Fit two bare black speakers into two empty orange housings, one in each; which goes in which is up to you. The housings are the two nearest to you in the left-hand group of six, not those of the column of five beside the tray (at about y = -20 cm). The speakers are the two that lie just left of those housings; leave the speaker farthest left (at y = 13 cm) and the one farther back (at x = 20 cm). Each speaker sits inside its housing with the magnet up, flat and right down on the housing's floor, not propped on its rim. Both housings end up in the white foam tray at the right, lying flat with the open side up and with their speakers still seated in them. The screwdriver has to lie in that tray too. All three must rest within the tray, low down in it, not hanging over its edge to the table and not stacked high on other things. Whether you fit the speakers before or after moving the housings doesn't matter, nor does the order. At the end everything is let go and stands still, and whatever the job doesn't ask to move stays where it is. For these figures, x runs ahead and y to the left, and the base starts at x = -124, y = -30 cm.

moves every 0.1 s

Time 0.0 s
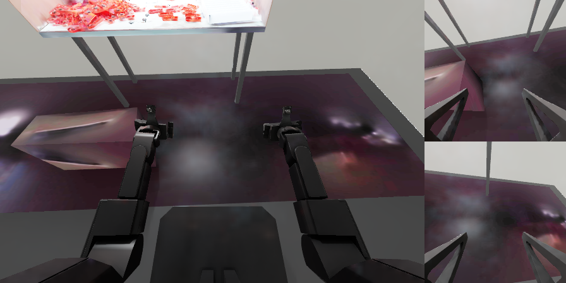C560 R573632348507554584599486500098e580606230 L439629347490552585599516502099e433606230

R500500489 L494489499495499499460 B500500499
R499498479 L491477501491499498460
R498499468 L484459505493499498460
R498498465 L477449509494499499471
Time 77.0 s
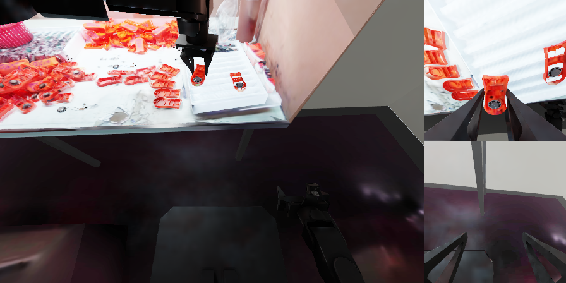C560 R570632281506555584599486501098e579585167 L489571355499600501599501487040e435496311

L531500506499482499490
L531504505499483499490e529521509
L528507505499485499490e526524508
L519510500498490498490
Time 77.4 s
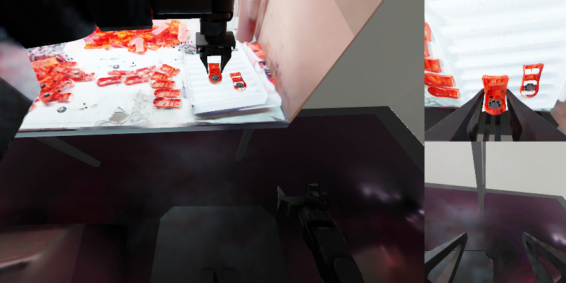C560 R570632281507555584599486501098e579585167 L500573357499600502600501509040e445503314

L510510500498494499490
L505509502499495499490
L505514500499496499490
L506514497498497500490
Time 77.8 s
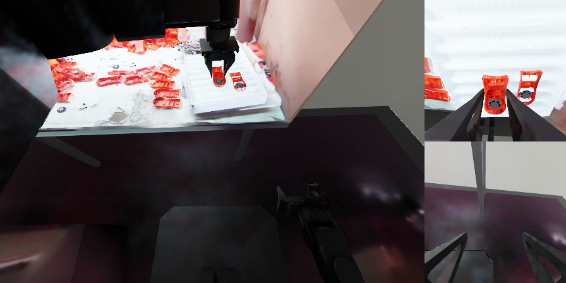C560 R570632281506555584599486501098e579585167 L502576358499600502599500515040e449506315

L506510497
L504507499
L501508498
L499510498
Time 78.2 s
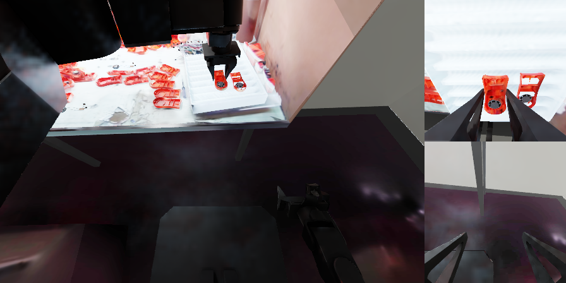C560 R570632281506555584599486501098e579585167 L503579358499600502599501516040e450508315

L500509498
L500506498
L500503498e498507501
L501502498e498506500
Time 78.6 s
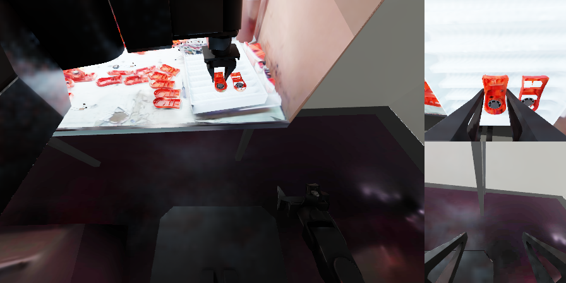C560 R570632281506555584599486501098e579585167 L503581359499600502599501516040e450511315

L501503497
L500502496
L500501497
L500501497
L500501497
L500501497
L500501497
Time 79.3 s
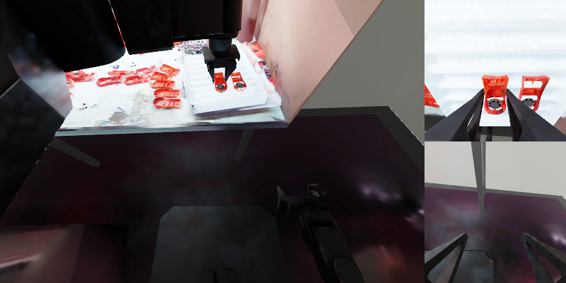C560 R570632281506555584599486501098e579585167 L503581359499600502599501516040e450511315

L500501498
hold
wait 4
L499499500500499500514
L499499500500499500508
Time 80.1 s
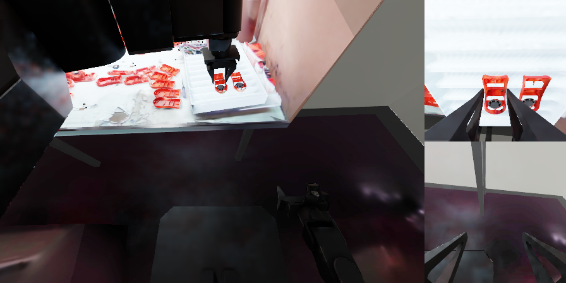C560 R570632281506555584599486501098e579585167 L503581358499600501599501517044e450511315

L500499500500500499506
hold
hold
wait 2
L499490501
